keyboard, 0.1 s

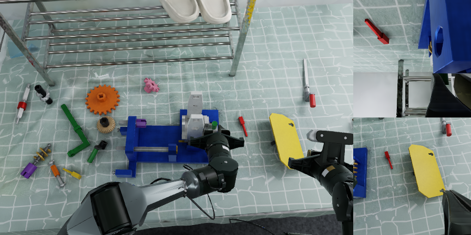R 321 689 225, 10 79 61, 99 -3 -13, 0. L 105 795 335, 2 63 77, -100 0 3, 22. Camera 899, -1 90 43, 100 1 0

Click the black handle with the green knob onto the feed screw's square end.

L> d1 r23 w1 e1 l1 x1
